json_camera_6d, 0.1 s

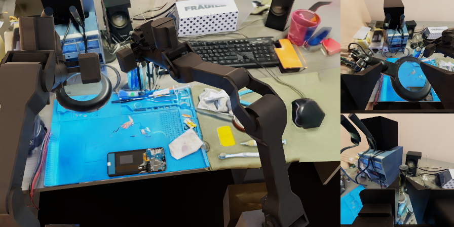R -106 -207 995, -61 -39 69, 77 -51 39, 10. L -245 -99 767, -10 -20 97, 99 -12 7, 86. Camera 859, 0 -60 -80
{"right": {"position": [-0.106, -0.207, 0.995], "rotation": [-0.196, -0.769, -0.608, 0.766, -0.508, 0.395], "gripper": 0.010}, "left": {"position": [-0.245, -0.099, 0.767], "rotation": [-0.104, -0.971, -0.213, 0.990, -0.123, 0.075], "gripper": 0.086}}

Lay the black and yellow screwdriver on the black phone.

{"right": {"position": [-0.105, -0.204, 0.998], "rotation": [-0.201, -0.780, -0.593, 0.770, -0.500, 0.397], "gripper": 0.000}, "left": {"position": [-0.245, -0.099, 0.767], "rotation": [-0.104, -0.971, -0.215, 0.990, -0.123, 0.074], "gripper": 0.086}}
